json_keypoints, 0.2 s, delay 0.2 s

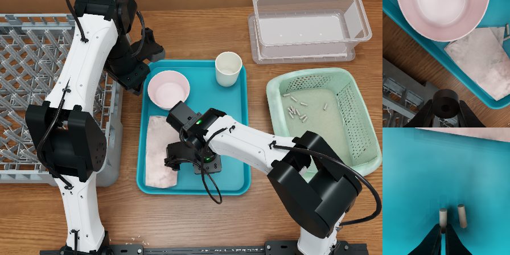R 241 -10 22, 1 0 -100, 100 8 1, 4. L 392 158 158, -13 -11 -99, -70 -70 17, 21. Camera 9 19 868, 36 1 -93, -2 -100 -1
{"right": {"points": [239.1, -10.6, 142.4, 228.8, -11.1, 22.3, 252.8, -9.2, 22.6]}, "left": {"points": [407.3, 170.3, 276.1, 377.8, 143.2, 161.2, 406.3, 171.8, 154.4]}}

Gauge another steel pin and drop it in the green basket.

{"right": {"points": [239.2, -17.8, 189.0, 266.1, 21.6, 78.4, 285.0, 17.5, 83.4]}, "left": {"points": [407.2, 170.2, 276.2, 384.9, 150.4, 159.5, 398.9, 164.4, 156.2]}}
